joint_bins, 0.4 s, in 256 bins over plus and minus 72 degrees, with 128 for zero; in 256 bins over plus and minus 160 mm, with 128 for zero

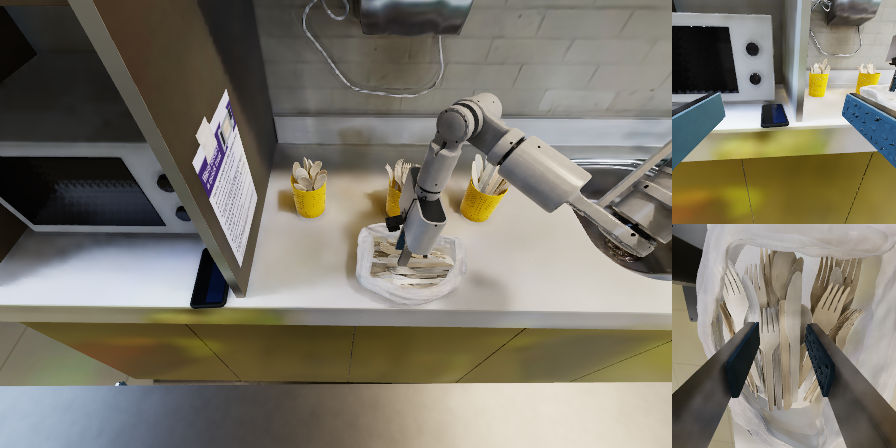R joints -23 86 33 -54 62 99 -48, 455 -152 75, -10 11 -99, 99 -1 -10, 37. L joints -29 -65 149 -107 145 76 -119, 159 280 135, 100 -9 1, -9 -100 0, 94. Torso joints 308. Base. Head 0 52. Camera 60 -1 681, 62 0 -78, -1 -100 0

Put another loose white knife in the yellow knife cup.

129 136 129 150 125 124 112 56 128 128 128 128 128 128 128 255 128 128 128 128 128 128
